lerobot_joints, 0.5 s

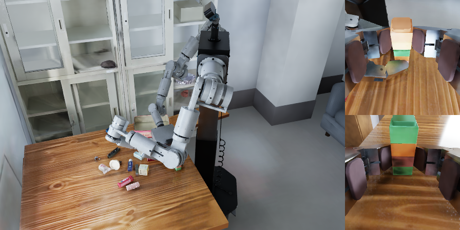R joints -56 107 149 28 -10 47 -138, 161 311 29, -48 79 -38, 86 51 0, 36. L joints -106 -67 109 -97 -83 127 100, 171 316 111, -68 -46 -57, -54 84 -2, 36. Torso joints 362. Base. Camera 17 1722 1367, 10 -82 -56, -99 -13 0
{"right_j1.pos": -56.0, "right_j2.pos": 106.7, "right_j3.pos": 148.5, "right_j4.pos": 28.1, "right_j5.pos": -10.3, "right_j6.pos": 46.6, "right_j7.pos": -137.6, "right_grip.pos": 35, "left_j1.pos": -105.6, "left_j2.pos": -66.7, "left_j3.pos": 109.4, "left_j4.pos": -96.6, "left_j5.pos": -83.4, "left_j6.pos": 126.6, "left_j7.pos": 99.6, "left_grip.pos": 36, "t1.pos": 361.9, "forward.pos": 0.0, "left.pos": 0.0, "turn_left.pos": 0.0}

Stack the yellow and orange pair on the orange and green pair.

{"right_j1.pos": -56.0, "right_j2.pos": 106.7, "right_j3.pos": 148.5, "right_j4.pos": 28.1, "right_j5.pos": -10.3, "right_j6.pos": 46.6, "right_j7.pos": -137.6, "right_grip.pos": 35, "left_j1.pos": -105.1, "left_j2.pos": -66.8, "left_j3.pos": 109.6, "left_j4.pos": -96.6, "left_j5.pos": -82.9, "left_j6.pos": 126.2, "left_j7.pos": 100.0, "left_grip.pos": 35, "t1.pos": 361.9, "forward.pos": 0.0, "left.pos": 0.0, "turn_left.pos": 0.0}
